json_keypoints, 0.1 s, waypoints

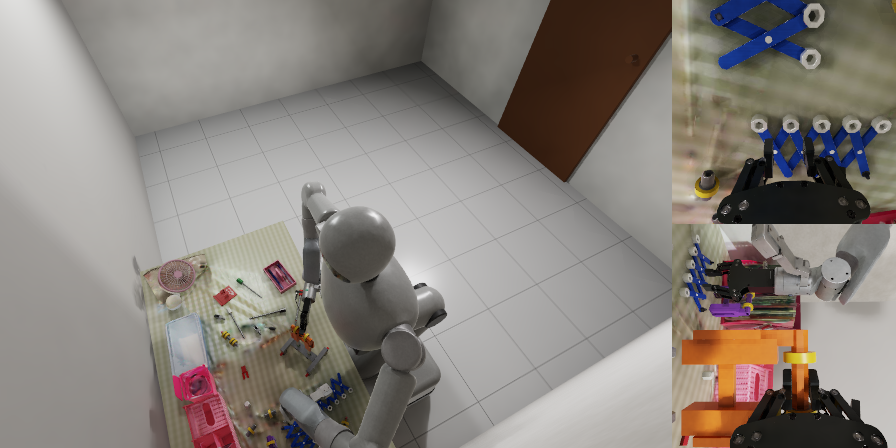R 211 -88 227, 54 84 0, 0 0 100, 15. L 324 163 55, -4 0 -100, -23 97 1, 28. Camera 327 463 1615, -26 -56 -79, -90 43 0
{"right": {"points": [146.4, -188.5, 227.9, 211.4, -87.8, 210.0, 211.4, -87.6, 244.9]}, "left": {"points": [328.3, 163.1, 174.4, 318.5, 186.6, 54.7, 329.5, 139.9, 54.3]}}

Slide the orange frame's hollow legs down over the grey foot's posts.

{"right": {"points": [146.7, -189.2, 226.9, 211.5, -88.3, 216.6, 211.4, -88.2, 236.6]}, "left": {"points": [324.1, 166.2, 172.2, 315.3, 189.7, 52.4, 325.0, 142.7, 52.1]}}
